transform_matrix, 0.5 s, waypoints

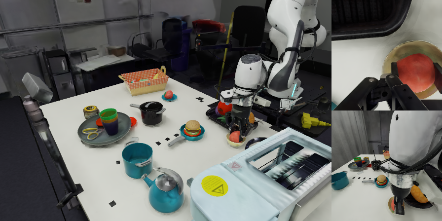R 544 105 41, 0 0 -100, 7 100 0, 46. Camera 1254 546 622, -52 -69 -50, -80 60 -1
matrix: -0.997 0.073 0.004 0.544 0.073 0.997 -0.002 0.105 -0.004 -0.002 -1.000 0.041; gripper: 0.046

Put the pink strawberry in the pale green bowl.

matrix: -0.997 0.074 0.005 0.544 0.074 0.997 -0.002 0.104 -0.005 -0.002 -1.000 0.042; gripper: 0.006
